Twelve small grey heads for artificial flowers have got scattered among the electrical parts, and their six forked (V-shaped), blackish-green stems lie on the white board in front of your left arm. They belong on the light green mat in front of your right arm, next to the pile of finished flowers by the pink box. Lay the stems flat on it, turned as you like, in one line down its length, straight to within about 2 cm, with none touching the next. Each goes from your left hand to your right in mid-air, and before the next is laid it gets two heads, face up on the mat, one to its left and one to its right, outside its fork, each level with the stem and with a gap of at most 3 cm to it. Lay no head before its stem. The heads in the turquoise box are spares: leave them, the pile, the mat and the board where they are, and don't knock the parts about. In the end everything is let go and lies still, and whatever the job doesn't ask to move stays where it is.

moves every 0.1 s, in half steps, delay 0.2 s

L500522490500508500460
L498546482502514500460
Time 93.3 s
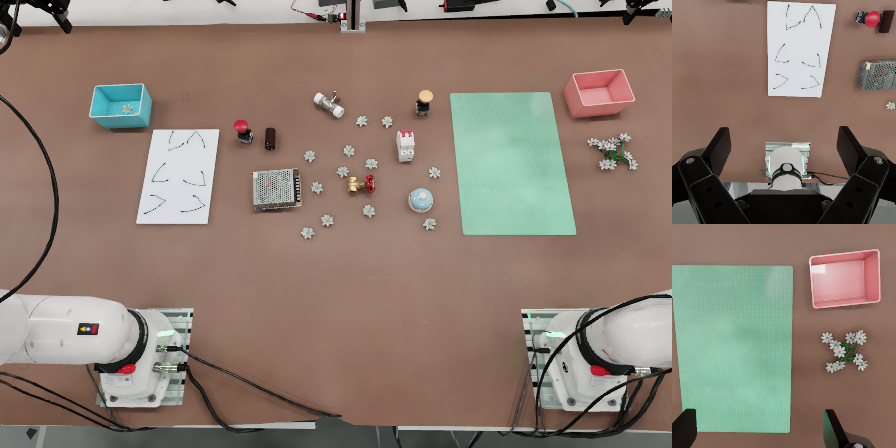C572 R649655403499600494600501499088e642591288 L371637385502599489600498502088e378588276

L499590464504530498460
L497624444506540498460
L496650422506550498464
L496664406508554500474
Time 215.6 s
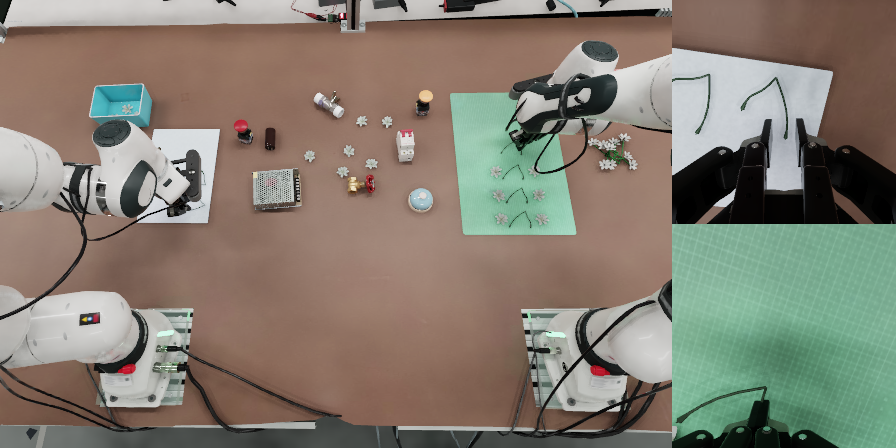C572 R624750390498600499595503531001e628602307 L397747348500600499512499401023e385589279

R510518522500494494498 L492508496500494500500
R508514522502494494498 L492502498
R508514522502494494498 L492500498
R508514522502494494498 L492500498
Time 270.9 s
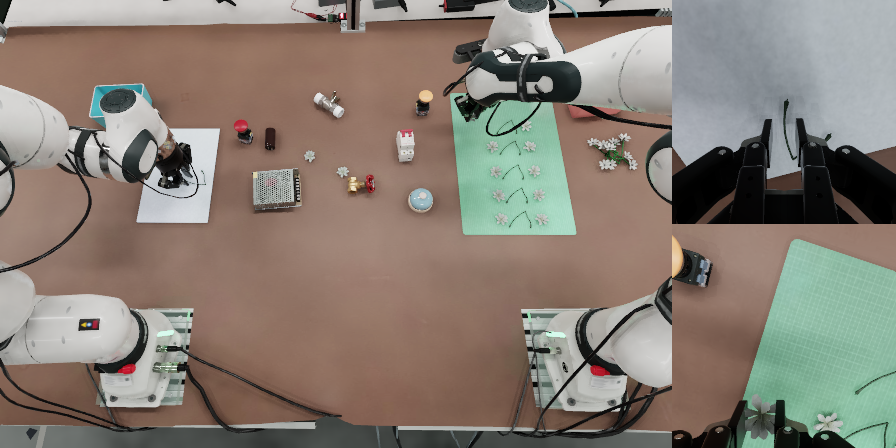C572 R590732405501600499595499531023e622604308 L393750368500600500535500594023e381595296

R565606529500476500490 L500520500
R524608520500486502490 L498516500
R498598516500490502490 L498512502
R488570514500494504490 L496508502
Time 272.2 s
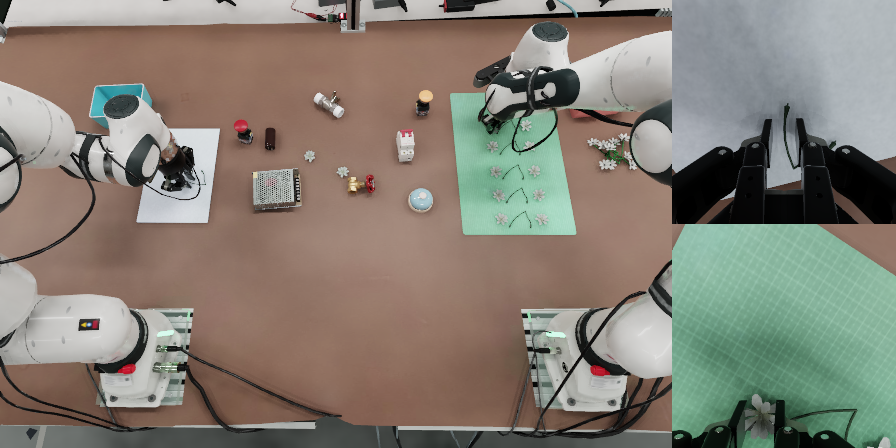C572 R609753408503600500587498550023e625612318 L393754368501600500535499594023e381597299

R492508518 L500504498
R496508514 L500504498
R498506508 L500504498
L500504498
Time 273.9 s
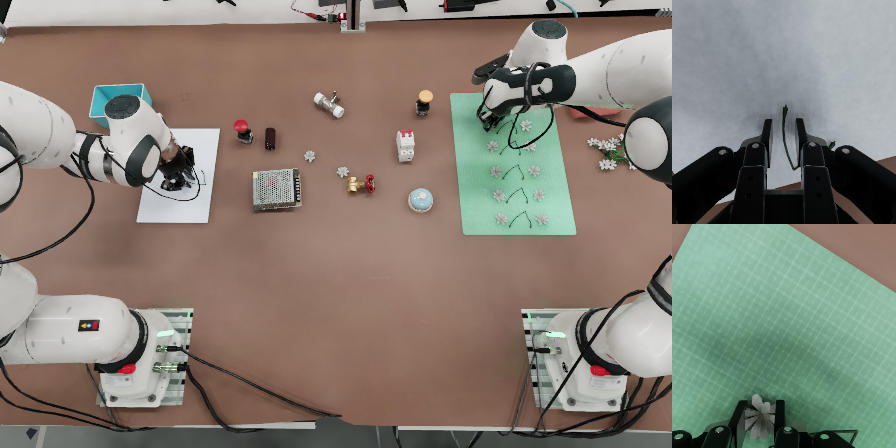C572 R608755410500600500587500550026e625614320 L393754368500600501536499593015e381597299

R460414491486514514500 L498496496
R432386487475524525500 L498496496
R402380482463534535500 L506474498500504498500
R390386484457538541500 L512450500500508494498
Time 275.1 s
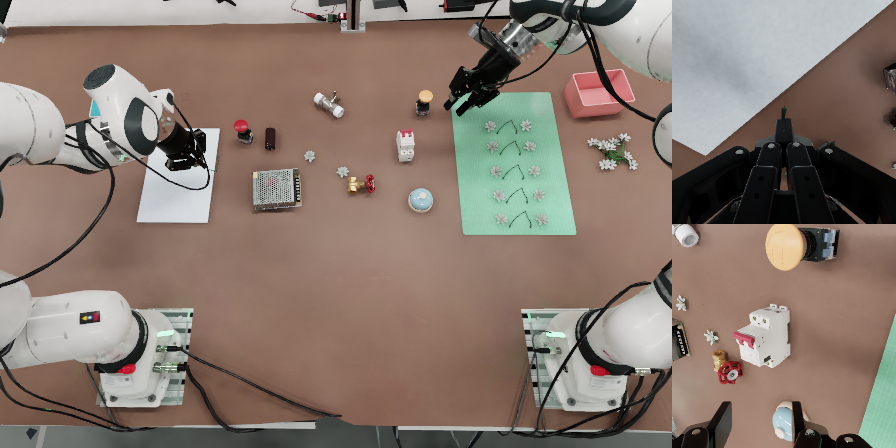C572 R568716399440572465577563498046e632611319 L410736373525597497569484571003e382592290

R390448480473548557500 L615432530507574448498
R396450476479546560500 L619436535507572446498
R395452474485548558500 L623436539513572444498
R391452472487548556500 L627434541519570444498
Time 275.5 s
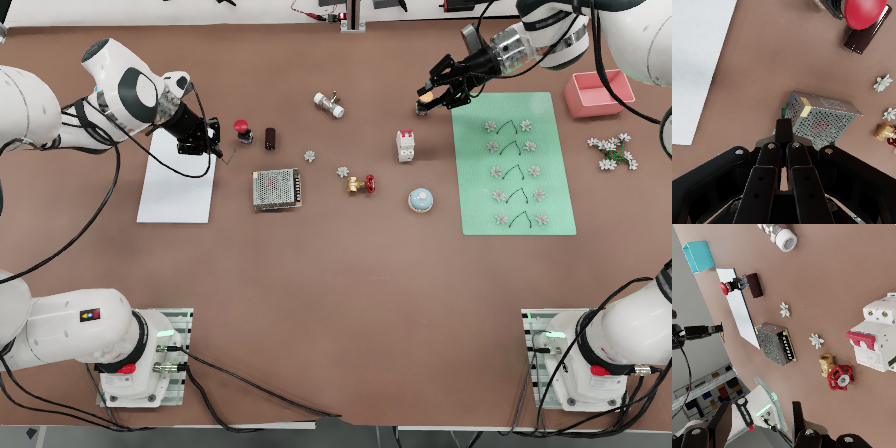C572 R548704398413540472547583472046e634612320 L424727376541590487585467540003e382593292

R387462472487542544500 L629432541529568443498
R385474472487536536500 L631426539535564443498
R408492480492524518500 L627424537545558443498
R430510489494516506500 L623420535551552445498
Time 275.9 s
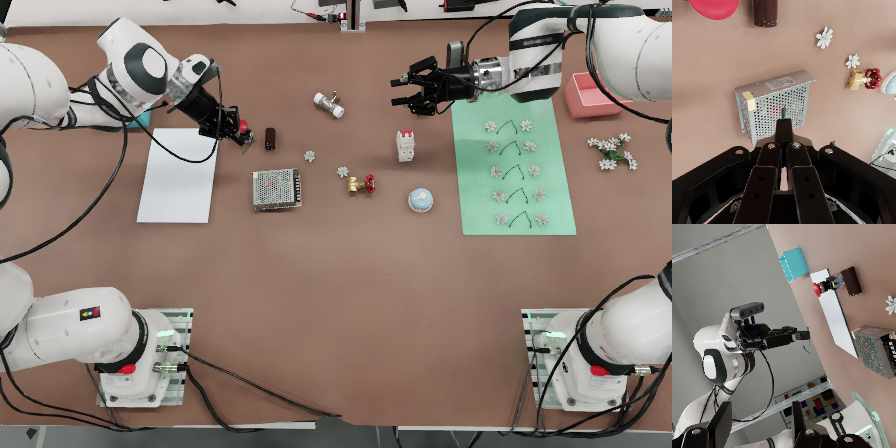C572 R528693396401506492509591460046e633611319 L440720381555581478583445504003e380597300

R464524499494510498500 L617420530557546445498
R486530506494508494500 L611422530563540447498
R500534510496506494500 L607426530567532447498
R504534510496506494500 L601428530571526447498
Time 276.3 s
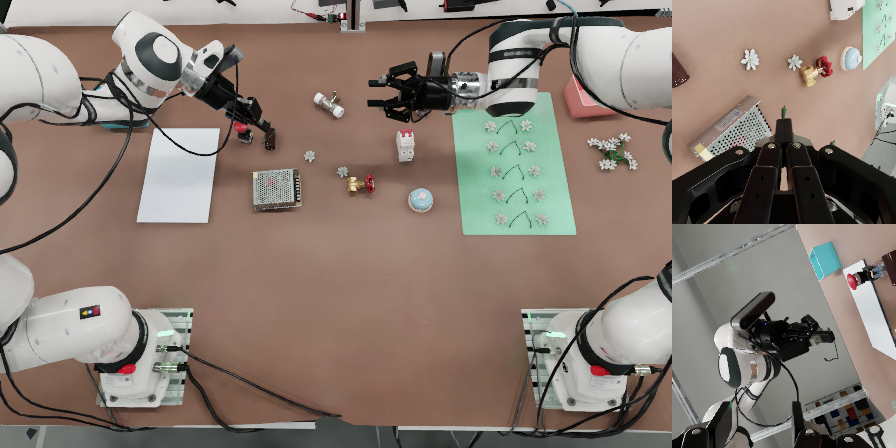C572 R516689392400497498498591458046e631611318 L457712386568571481564430467003e380599303

R504534510496504494500 L597432528573522450498
R504534508496504492500 L592436524573520450498
R504530506496504494500 L590438520573520452498
R502522502 L588438522573520452498
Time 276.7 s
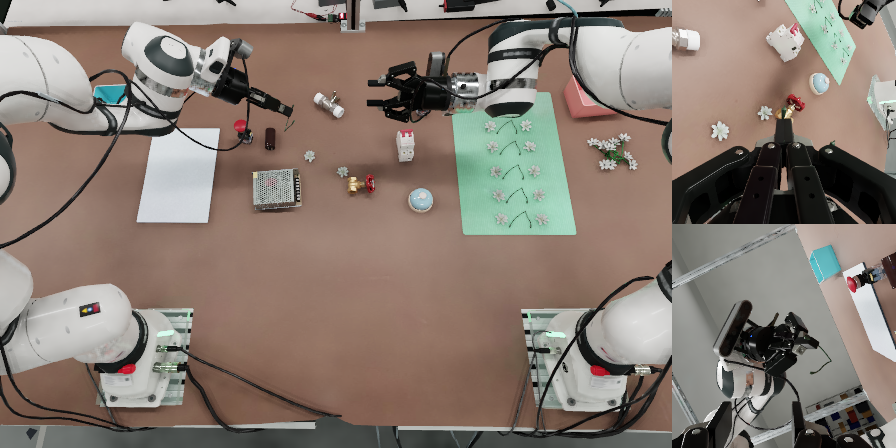C572 R517690393400498499499590457046e630611318 L472704391582557493539435435003e380599304

R500512500 L590436524573518450498
R498504500 L591432530573516448498
L597426536575516446498e485548562
R498496500 L603420540575516444498e488560572
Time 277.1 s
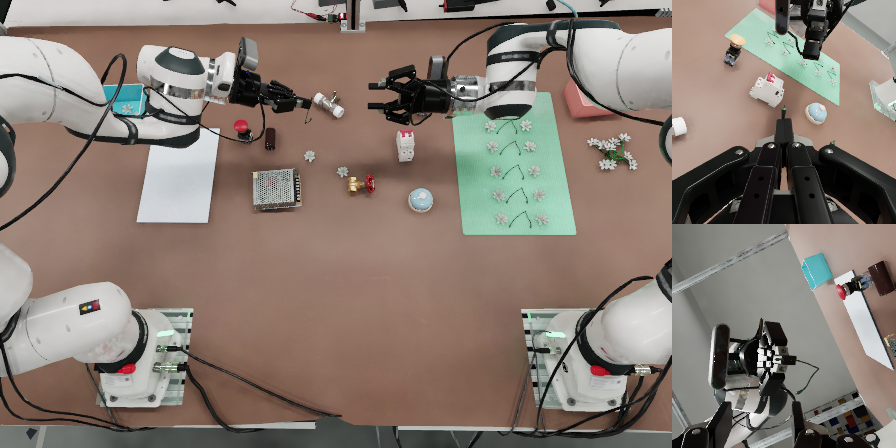C572 R517694394400500501500590456046e630612319 L484699392592539500519457412003e379602308

R498496500 L611420540571516445498
L619422539567514447498
L613432534551510457498
L601440530537506467498
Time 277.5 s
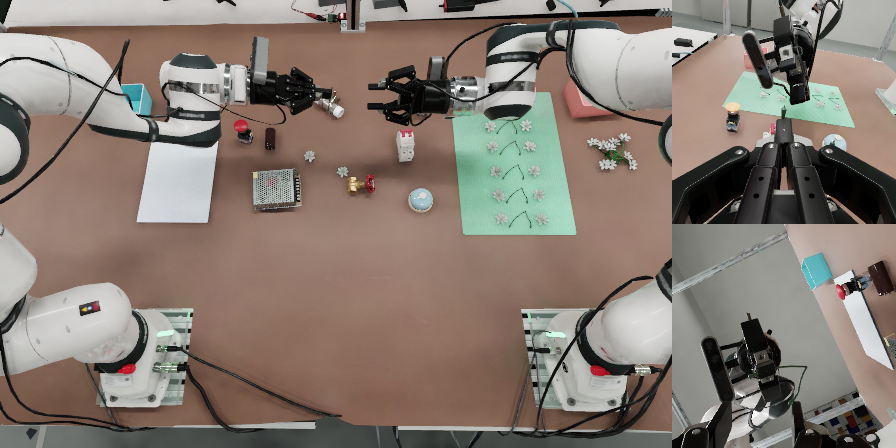C572 R517694393400500501500590456046e630612319 L497693395599517500502489401003e378610317

L569446525522500476498
L542446521514498482498
L520448516508496486498
L510448514506496488498
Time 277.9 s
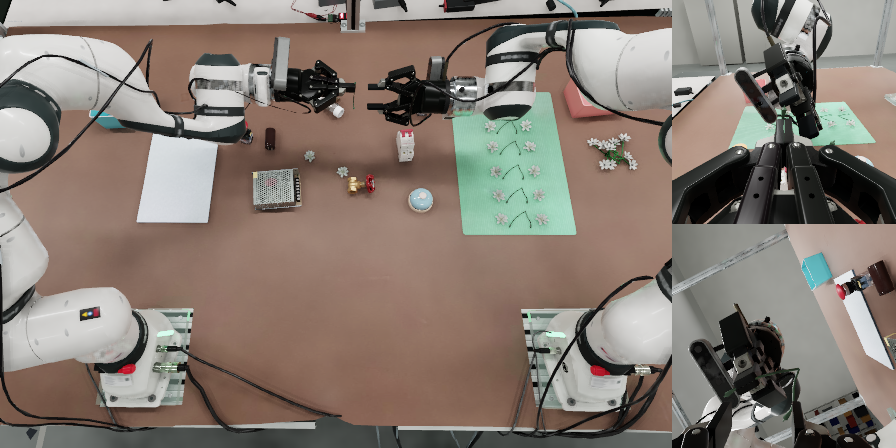C572 R517694393400500501500590456046e630612319 L510691397600506497497506400003e380619325

L510450510506496488498
L510452508506496488498
L508458506504498490498
L502470502502500494498
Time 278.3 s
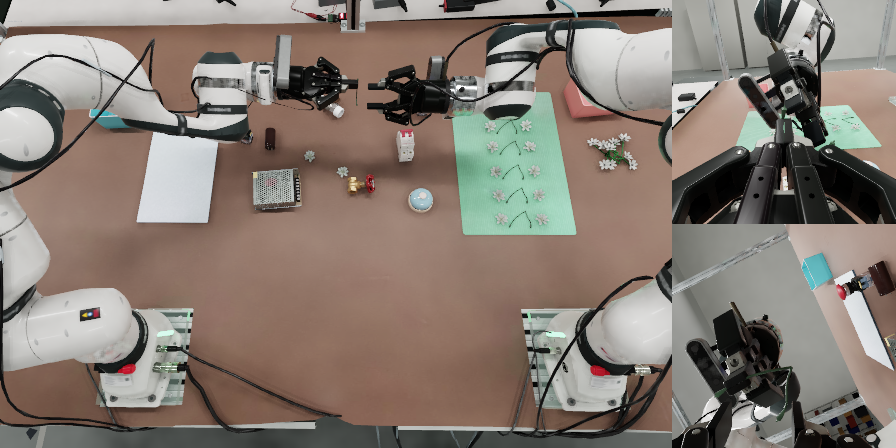C572 R517694394400500501500590456046e630612319 L511689399600503498498508400003e381620326

L496482500
L494492500
L494498498
L496502496
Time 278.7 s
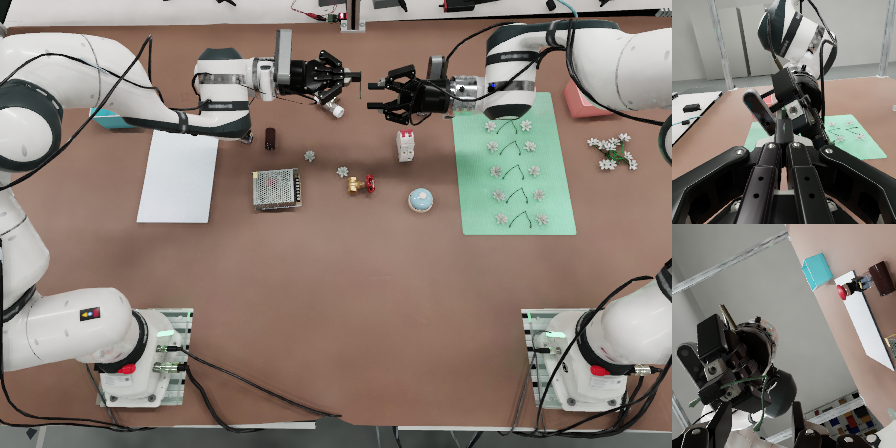C572 R517694394400500501500590456046e630612319 L512685400600500498498509400003e381619326

L500502494
L500504492
L500504494
L500504494
L498504496
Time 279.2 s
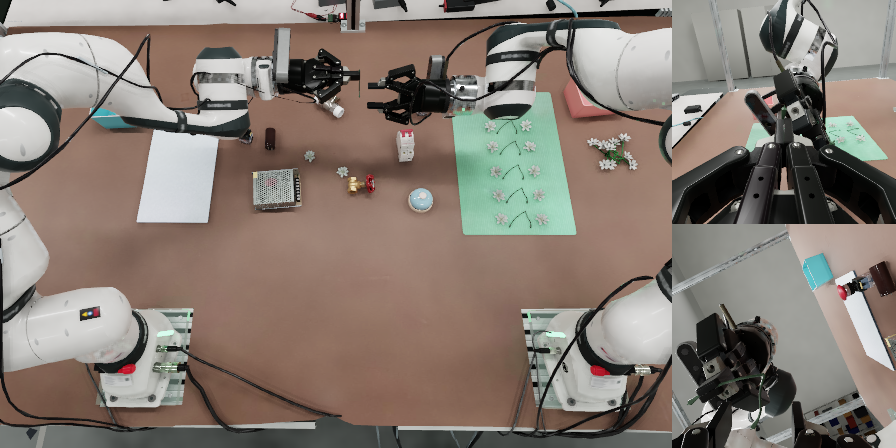C572 R517693394400500501500590456046e630612319 L512684400600499498498509400003e380619326

L498502496
hold
hold
hold
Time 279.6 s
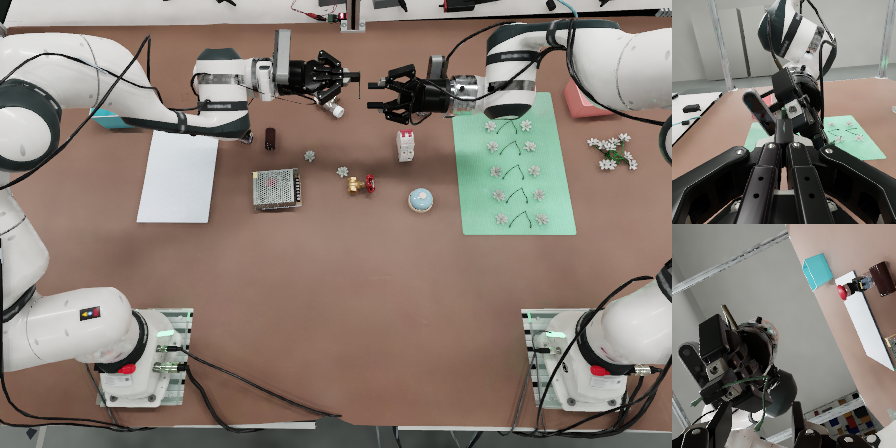C572 R517693394400500501500590456046e630612319 L512685399600499498498509400003e380619326

R492500498498498500474
R484500498496500500474
R480500498494500500474
R482500500494500500489
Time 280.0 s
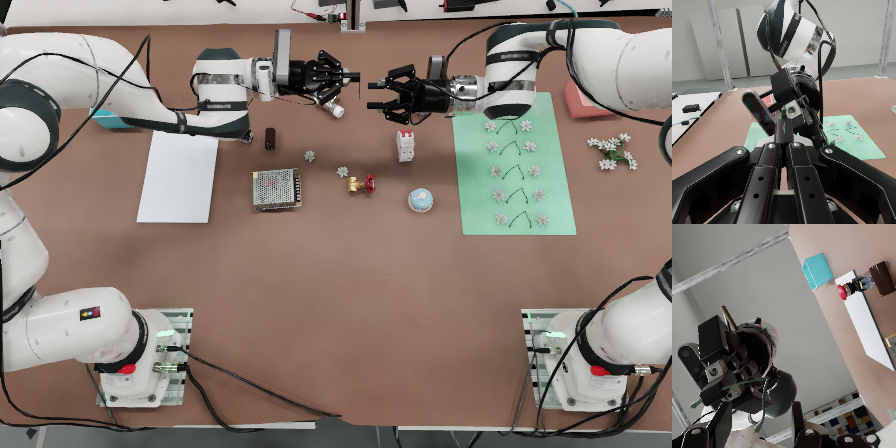C572 R516693394400500501500590456038e630612319 L512684399600500498498509400003e380619326

R482498504492500500500
R482498508492500502500
R480496510490500502500
R480496510490500502500
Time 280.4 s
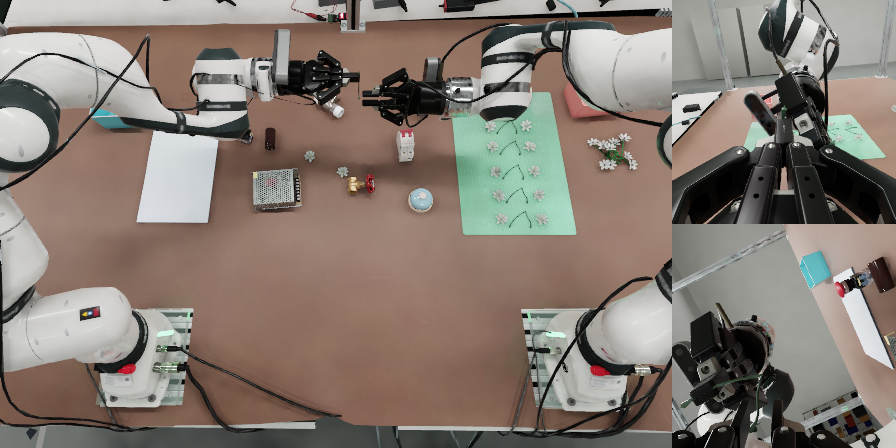C572 R514694392400501500500590456020e629612319 L511685399600500498498509400003e380619326

R484498512492500502500
R488500512492500502500
R492502514492500502500
R494502514494500502500
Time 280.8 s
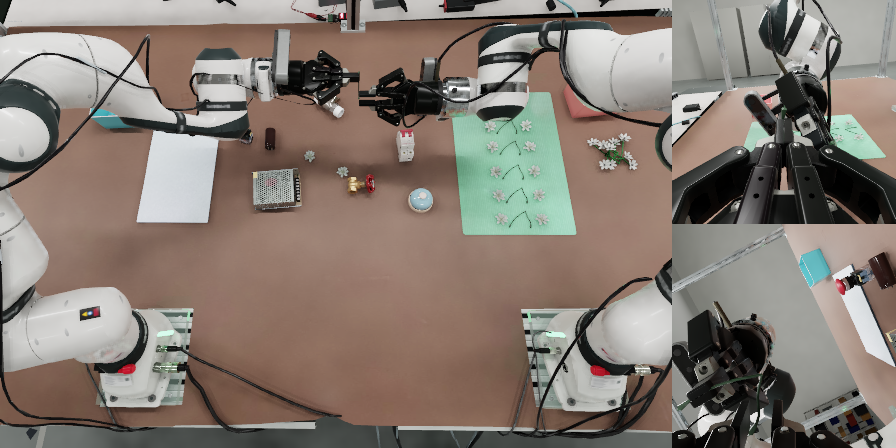C572 R512693392400501500501589454020e629612319 L511685399600500498498509400003e380619326

R494502514494500502500
R494502514494500502500
R494502512
R494506508
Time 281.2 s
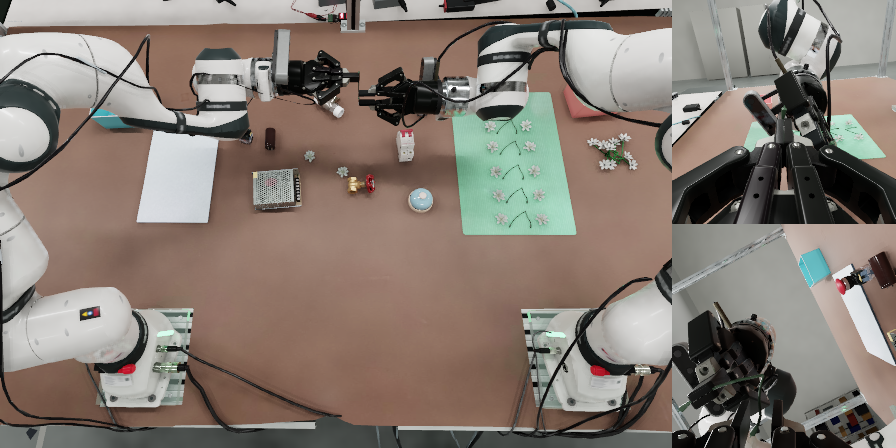C572 R512693392400501500501588453020e628612319 L511685399600500498498509400003e380619326

R496508506
R498508502
R498504500
hold
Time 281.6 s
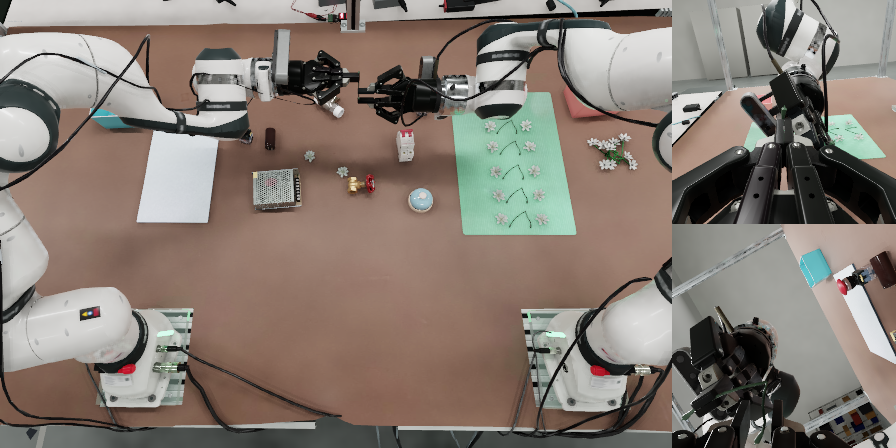C572 R511693393400500501500587452020e628613320 L511685399600500498498509400003e380619326

R500496498
R502496496
R502496496
R502498496
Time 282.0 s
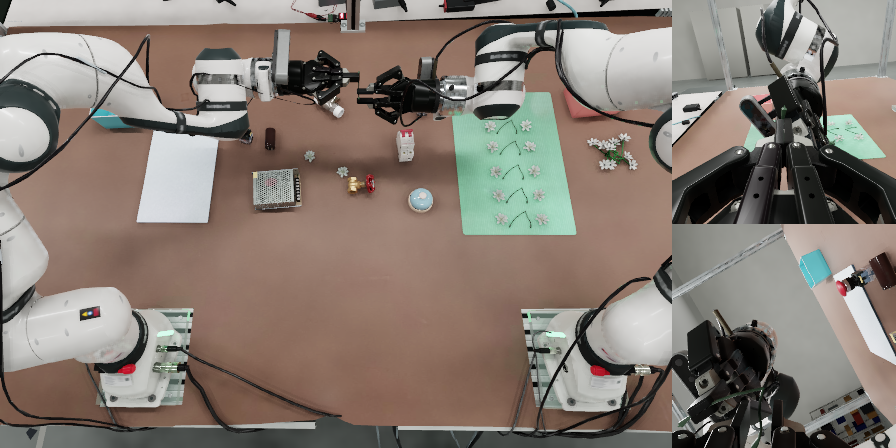C572 R511694394400500501500587451020e628614320 L511685399600500498498509400003e380619326

R502498496
R502498496
R502498496
R502498496
R500498494500500500480
R496498494500500500480
R498498494500500500480
R498498494500500500495
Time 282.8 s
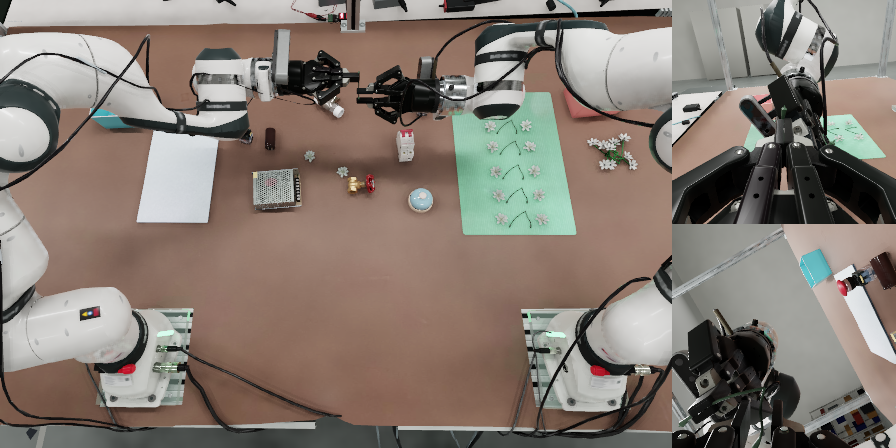C572 R511693394400500501500587451012e628614320 L511685399600500498498509400003e380619326

R500500496
R500500496
R500500496
R500500496
R500500496
R500500496
R500500496
R500500496
R500500496
R500500496
R500500496
R500498496
R500498496
R500498496 L500500502500500500520
R500498496 L498498502500500500520
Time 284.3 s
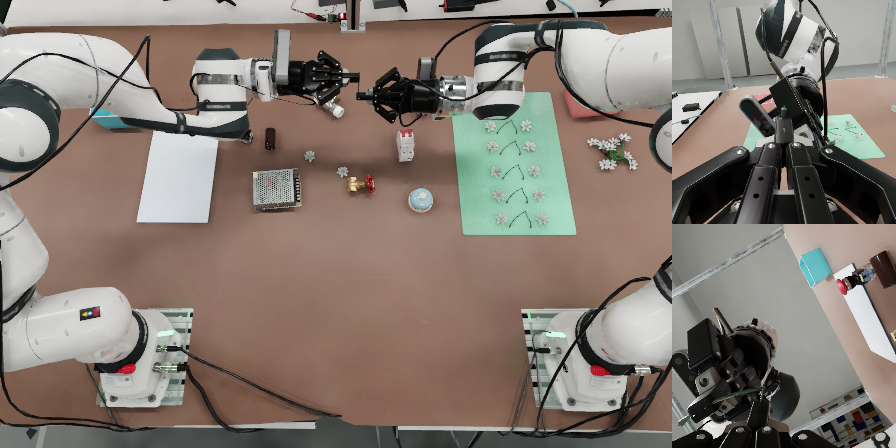C572 R511694394400500501500587451002e628614320 L511685399600500498498509400003e380619326

R500498496 L476500499500500502520
L454500499500500506508
R528500509502500498498 L410504488494508522500
R552502513502500496498 L373508471485514538500
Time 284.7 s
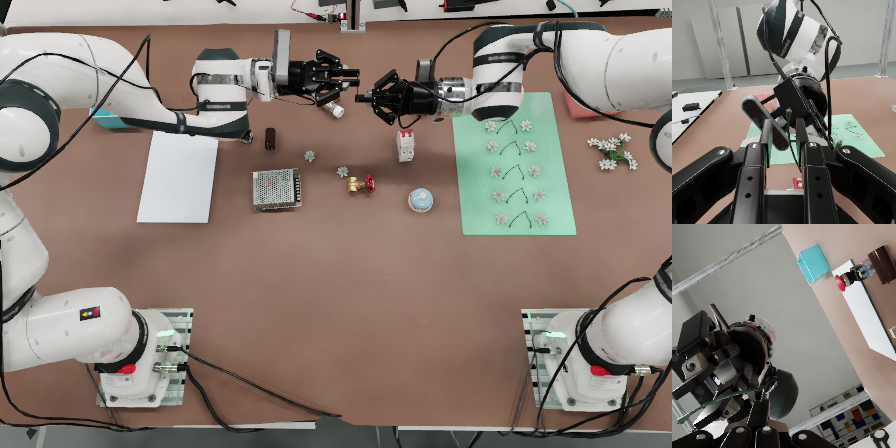C572 R510694392400500500500587451001e628613320 L511685399600501498498509400023e380618325

R594518522502490482498 L345512455479522556500
R629532527505480468498 L335512441475524567500
R657546539503470454498 L337516429474526575500
R667552552503466444498 L344522425474526577500
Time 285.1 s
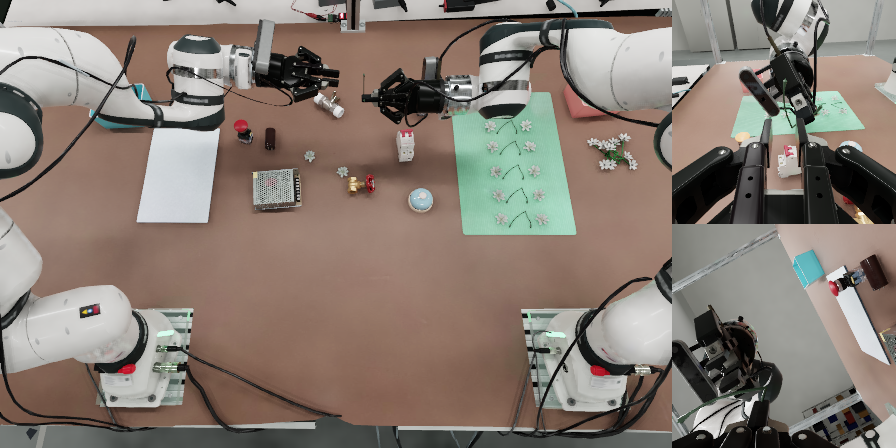C572 R516695393400505498505588453001e629612319 L497686399598518491491502400023e378612319

R663558559501462438498 L342528423476524580500
R655564565501460434498 L338534425478520582500
R649572565503460434498 L330538424486516582500
R647582569505460434498 L326538426494514582500
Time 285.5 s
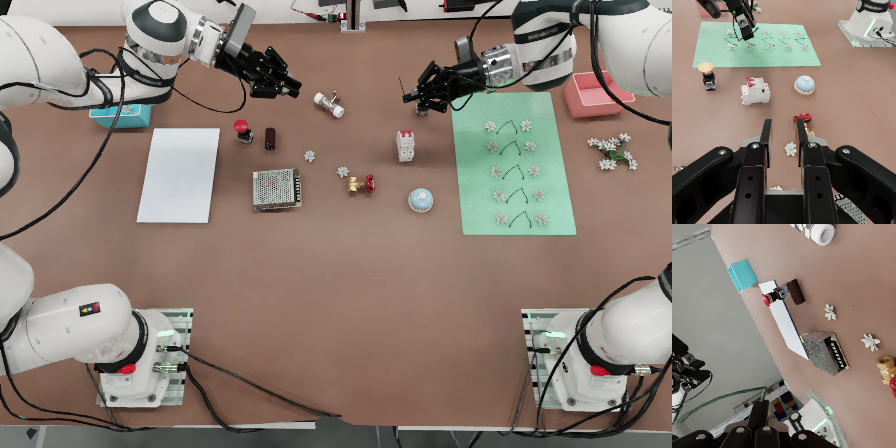C572 R542703398408533481538583460001e634610318 L474687392582552476480486403023e379601307

R644592573511462436498 L322538424504508580500
R646602575515462436498 L318536420514506580500
R648604577521464438498 L314536418524502579500
R652602577525466441498 L308534416534500577500
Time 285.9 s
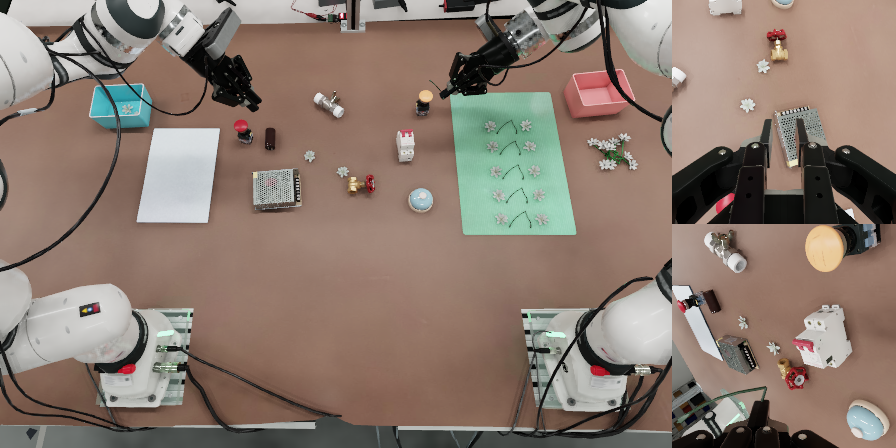C572 R566710405429563468570567476001e635613321 L451691385554579471482478404023e381595295

R654598575531466443498 L316534420539498571500
R658596575537464445498 L320534420539496569500
R660596575543462449498 L347530429531496557500
R660598573545462449498 L375528439523498544500
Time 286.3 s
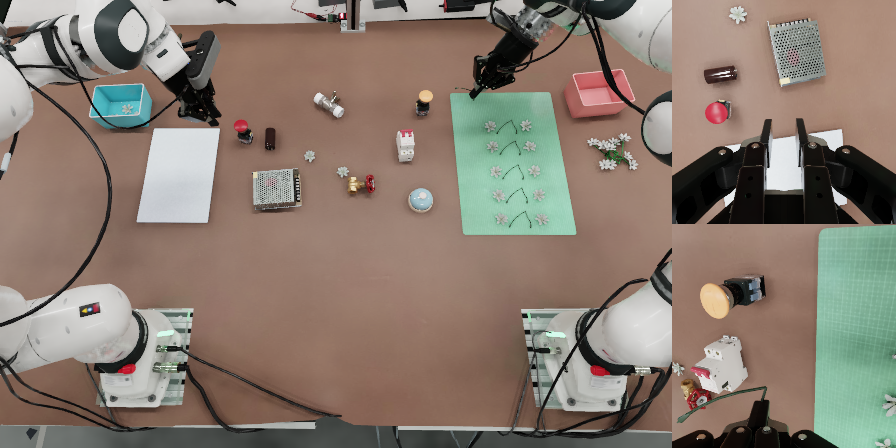C572 R588721413456585469589545497001e633617324 L428693377523596487487489401023e387589276

R657606563545462451498 L413524456511498530500e515502430
R651614555543464453498 L441522471504498520500e505502466
R623612539533470461498 L462522483500498512500
R597608528525474469498 L474522489498500508500
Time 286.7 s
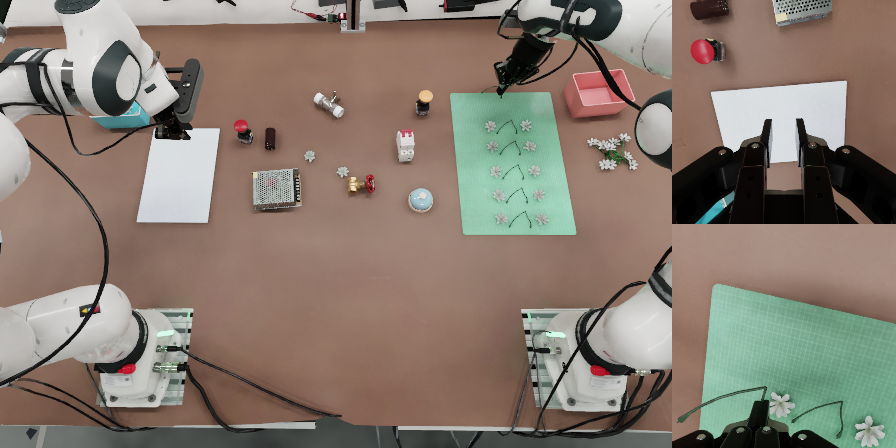C572 R611733424483598486596520520001e632617324 L413695370504600500489501401023e392588258

R564592519514482478498 L478522490496500508500
R540582517508486484498 L478520488496500508500
R524566515504490488498 L484518490496500506500
R516554516502490490498 L492514492
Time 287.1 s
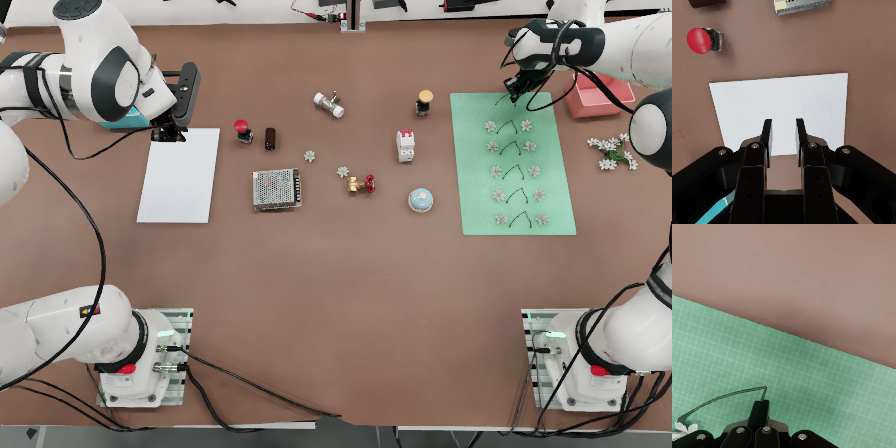C572 R624746427496600498595504530001e631619325 L411695370502600501490501401023e392588257

R514540514502492492498 L496508498
R514528514502492492498
R516522514502492492498
R514520514500492492498 L502500504
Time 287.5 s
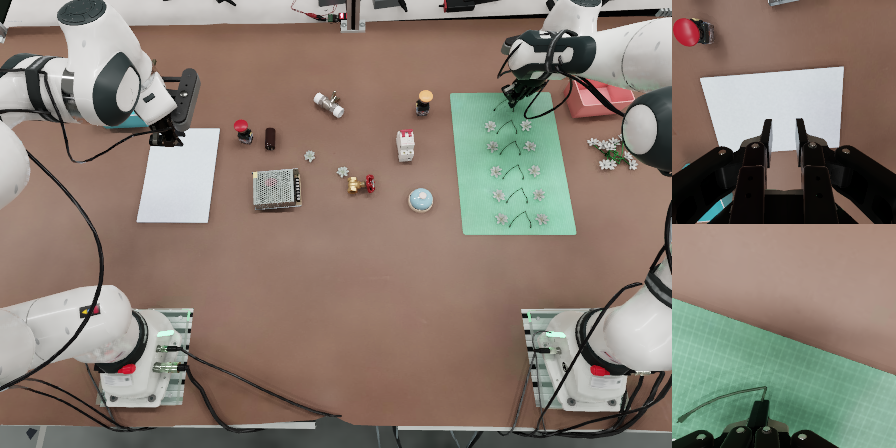C572 R624751427497600499595503531001e630621327 L409697368499600500490500401023e392588257

R514522514500494492498 L504500504
R514522512500494492498 L504500504
R512520514500494494498 L502498502
R508516514
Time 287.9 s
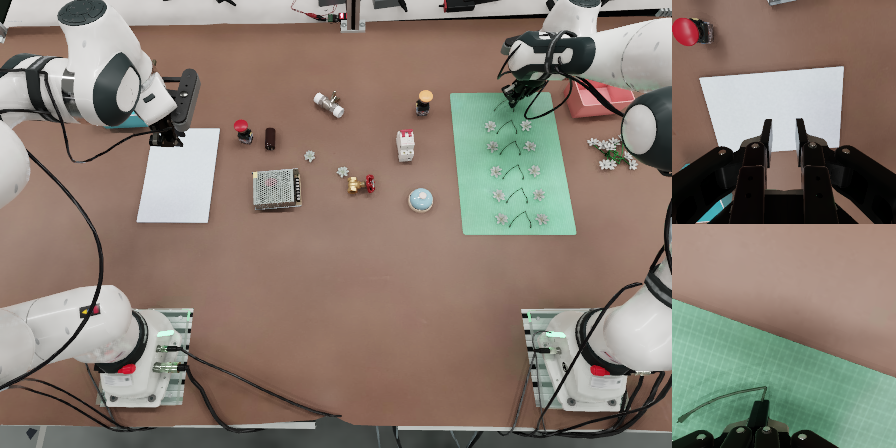C572 R625752427498600499595502532001e630621327 L409698368499600500490499401023e392588257

R504510514 L502496502
R502504510 L502496502
R500500506
hold
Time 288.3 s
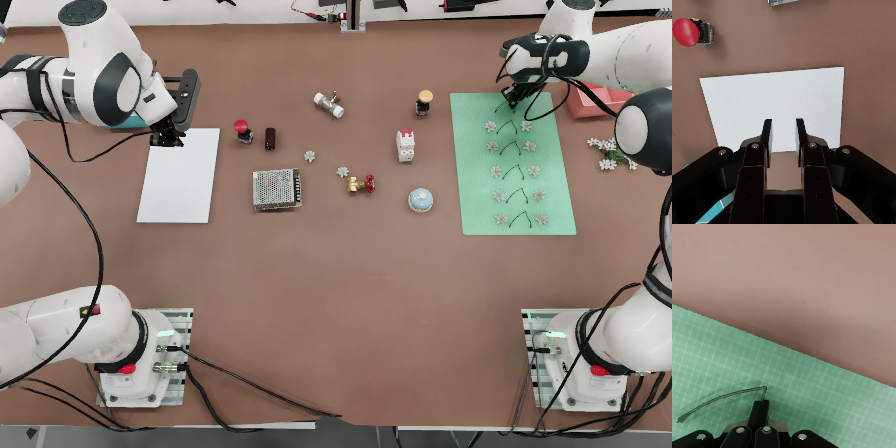C572 R626754428501600499594500534001e630623328 L409698368499600500490500401023e392588257

R500496496
R500496494
R500496494
R500496494
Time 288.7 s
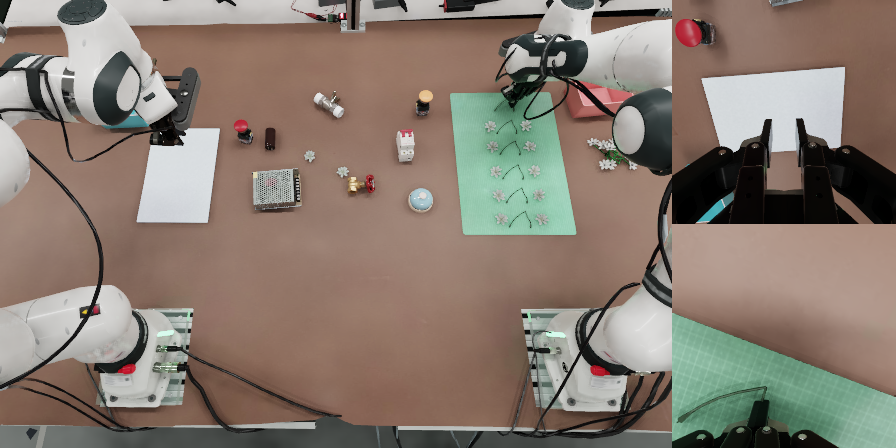C572 R626754429501600500594499534001e630624329 L409697369500600500490500401023e392588257

R500496494
R500496494
R500496494
R500496494
R500496494500500500540
R500494494500500500540
R496468494500500500540
R494444494500500500540
R464406485500500502540
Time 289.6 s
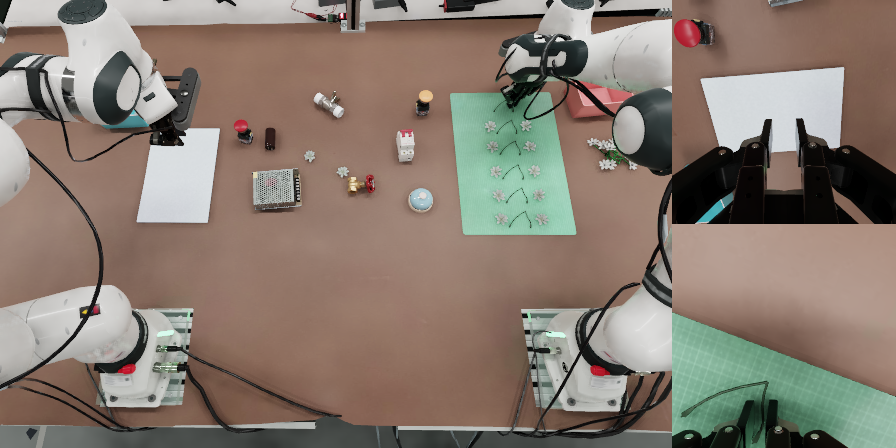C572 R626754429501600500594500534020e630623329 L409697369500600499490499401023e391588257

R436376477502500502540
R389382462502498502538
R355400447504498502526
R329440436504500504513
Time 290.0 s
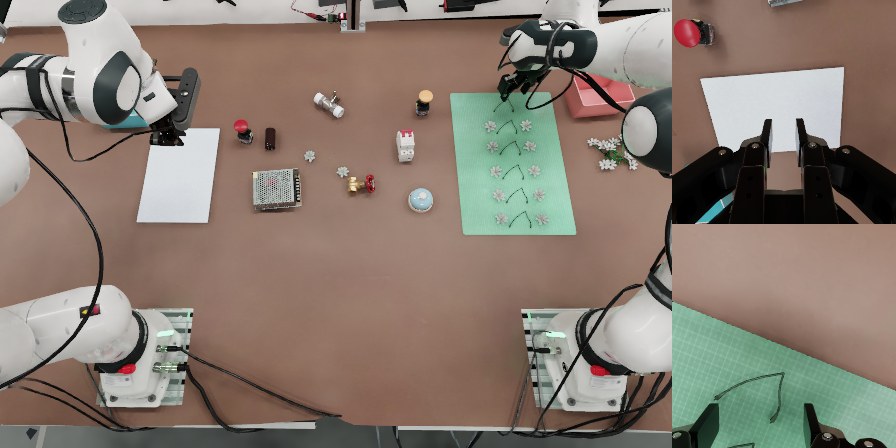C572 R621742429499600500593501536069e629619325 L409697369500600499490499401023e391588257

R319474432504500504500
R321496434504500504500
R325506444506500504500
R327506450508500504500
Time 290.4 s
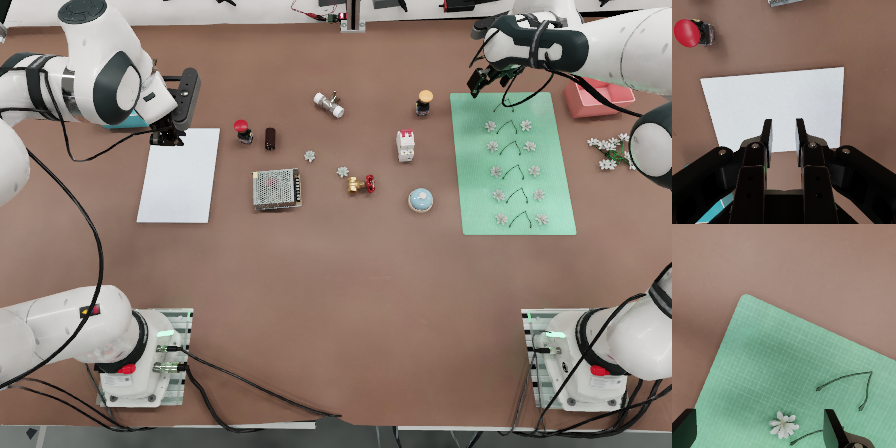C572 R596731421497600501592502539088e623611316 L409697369500600499490499401023e391588257

R325504454510500504500
R323504456510500506500
R321504458510500506500
R321508462508502506500
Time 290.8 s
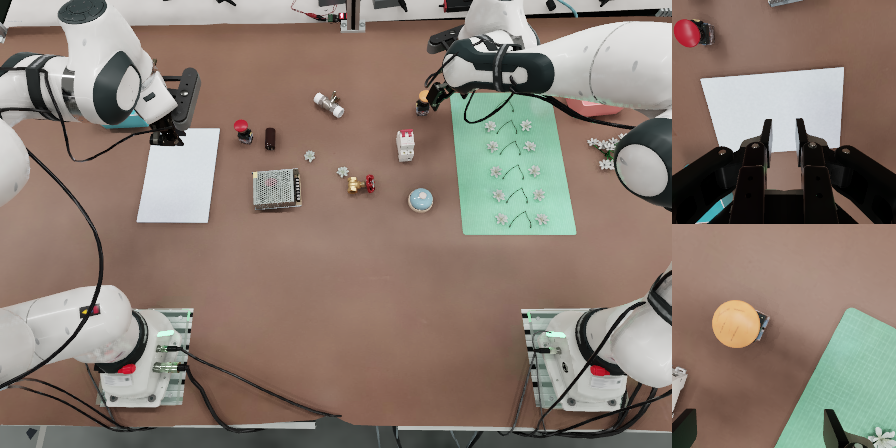C572 R568731412495600503590503543088e615611313 L409697369500600499490499401023e391588257

R319510468508502506500
R312512476508502506500
R308516480508500508500
R304518480508500508500
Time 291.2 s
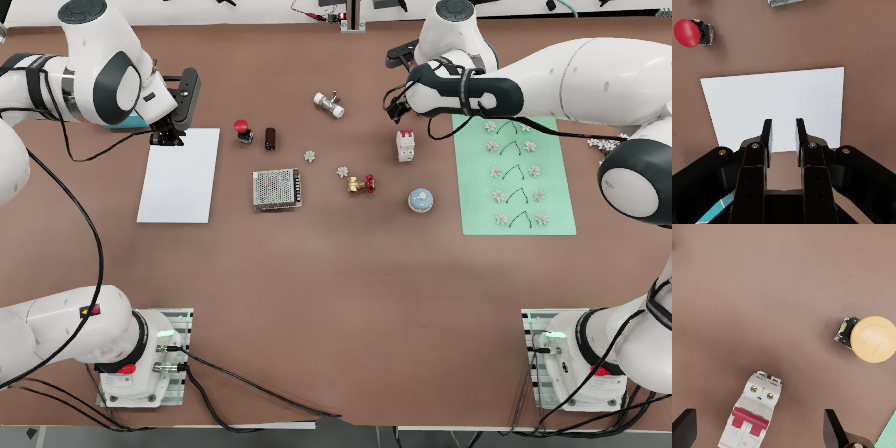C572 R542730402493600505589504546088e608612309 L409697369500600499490499401023e391588257

R302520480508500508500
R302526480508502508500
R302530478506502506500
R308554478506502506500
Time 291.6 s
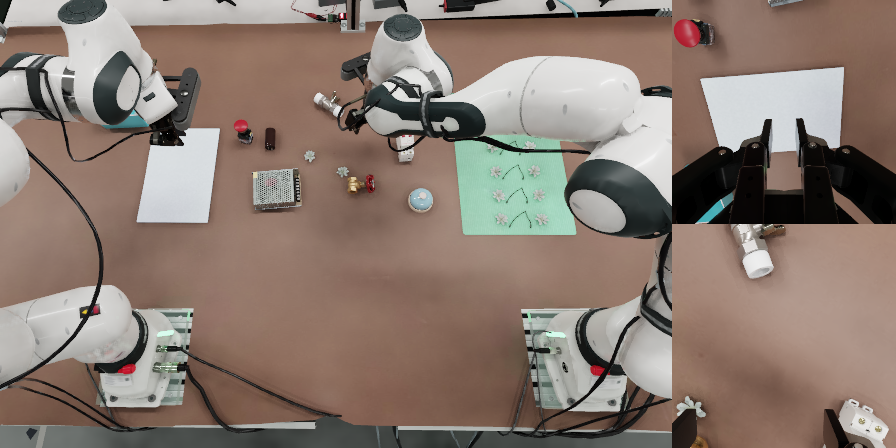C572 R515729395489599508587506549088e598618308 L409697369500600499490499401023e391588257

R312574480504502506500
R346602489504502506500
R380620499502504506500
R424614510502506504500
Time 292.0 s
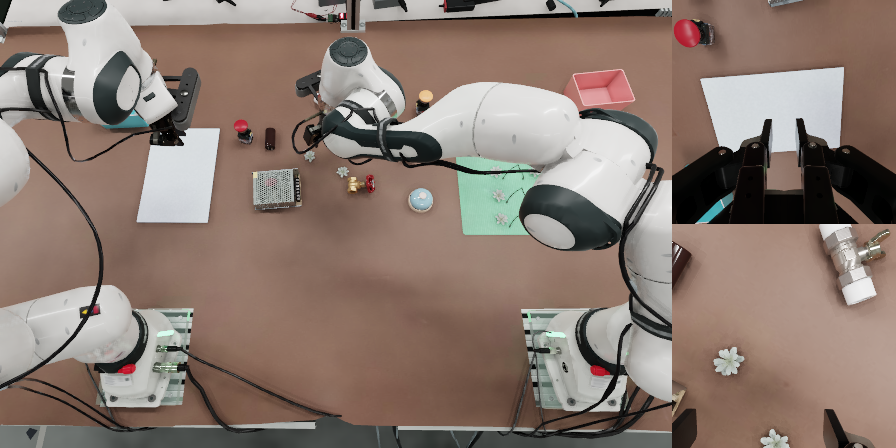C572 R489734388487599510585506552088e587630308 L409697369500600499490499401023e391588257

R454596519502508504500
R470568521502508504500
R476544519502508506500
R478524518502508506500
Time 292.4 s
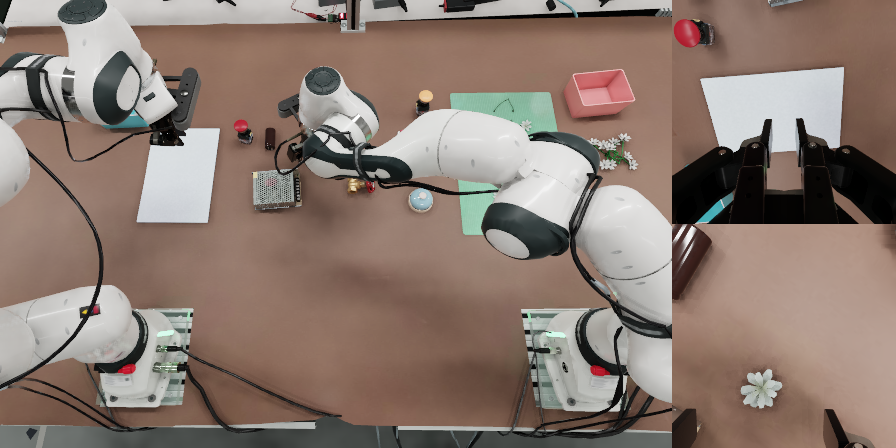C572 R480750386487599511585506553088e579646310 L409697369500600499490499401023e391588257

R482514516502508506500
R484510514502508506500
R486512512502508506500
R488514512500508504500
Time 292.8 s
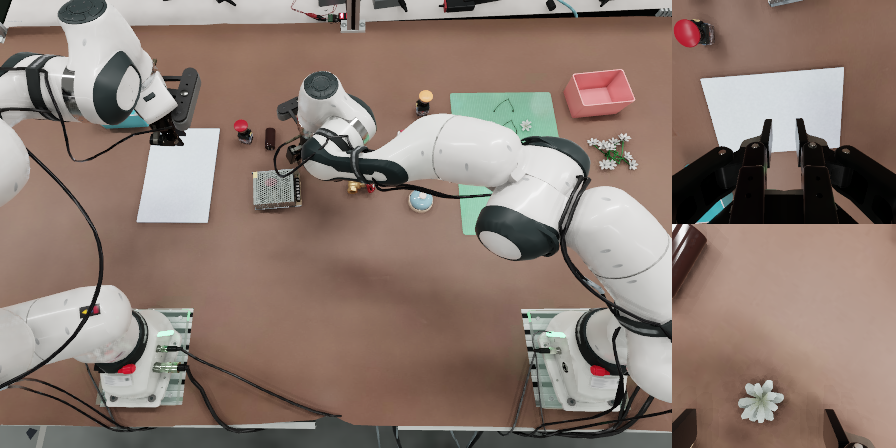C572 R478752387487599511585506553088e578650310 L409697369500600499490499401023e391588257

R488514512500508504500
R488514510500506504500
R490512506
R490508502
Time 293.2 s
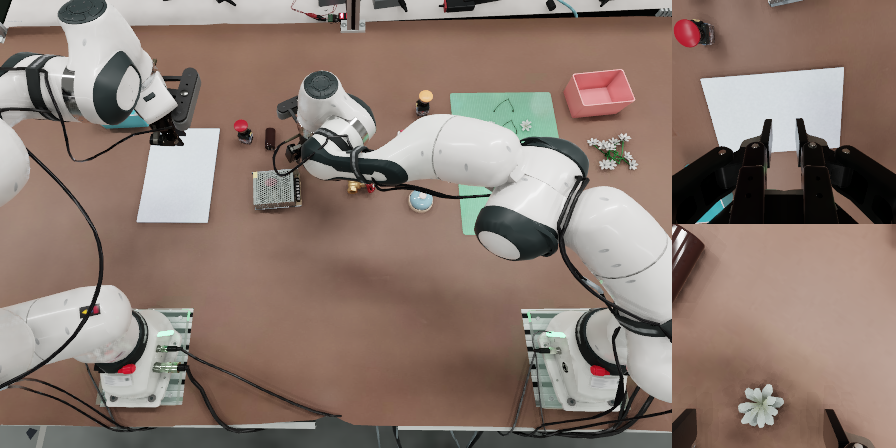C572 R478753388486598511586506551088e578651311 L409697369500600499490499401023e391588257

R494502500
R496496498
R498494498
R500496498
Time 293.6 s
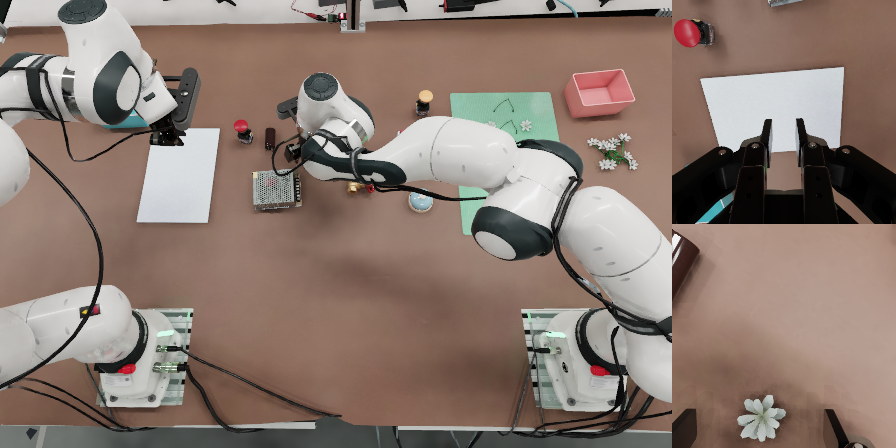C572 R477754389485598512586507550088e578654311 L409697369500600499490499401023e391588257

R502498496
R504500496
R504500496
R504500496
R504500496
R504500496
R506504496500500500460
R506506496500500500460
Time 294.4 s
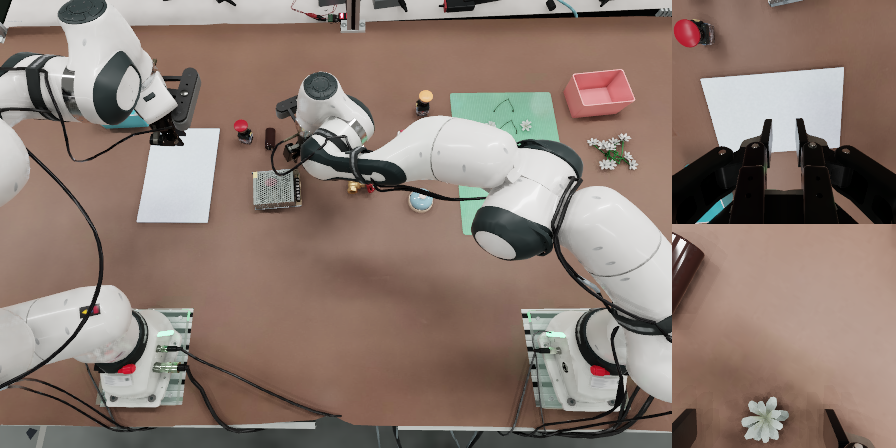C572 R476754389485598512586508550088e578654311 L409697369500600499490499401023e391588257

R506506496500500500460
R504504498500500500460
R502500498500500500460
R502500500502500500460
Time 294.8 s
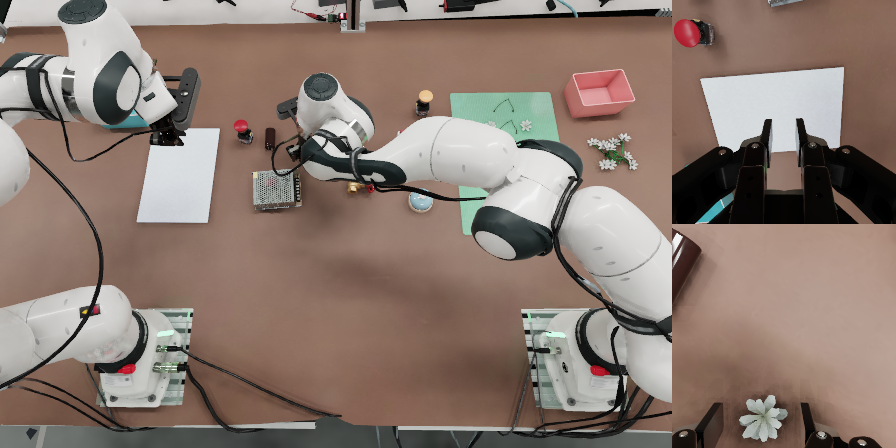C572 R477755388485598511586507550052e578654311 L409697369500600499490499401023e391588257

R502500500502500500464
R502500500500500500477
R502474500500500500476
R504448500500500500476
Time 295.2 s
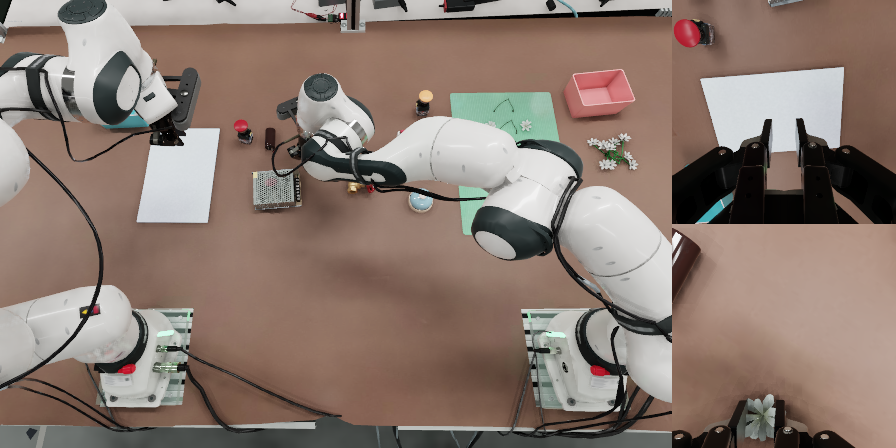C572 R477755388485598512586507550023e578653311 L409697369500600499490499401023e391588257

R522400504
R540362505
R588350512498496498490
R630354515496494496490
